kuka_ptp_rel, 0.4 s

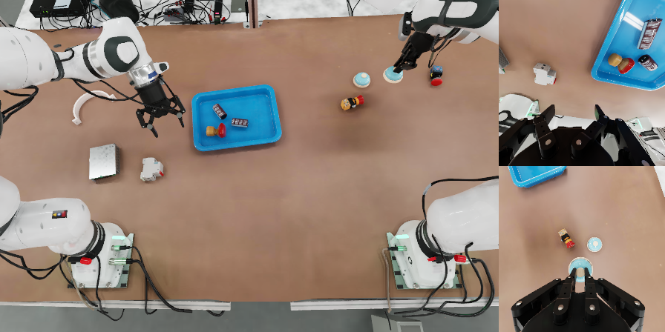R joints -2 11 -1 -120 16 131 -88, 579 -503 170, 3 21 -98, 97 -24 -2, 20. L joints 7 7 -29 -129 -22 107 -32, 344 285 170, -54 -24 -81, 38 -92 2, 88. Camera -144 -28 1029, 38 5 -92, 0 -100 -6

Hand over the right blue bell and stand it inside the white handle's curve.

R: PTP_REL {A1 2.72, A2 -1.73, A3 2.04, A4 -2.46, A5 -0.30, A6 1.71, A7 4.69}
R: GRIP(0.2)
L: PTP_REL {A1 -1.81, A2 2.01, A3 -0.24, A4 2.34, A5 -3.39, A6 3.69, A7 -7.30}
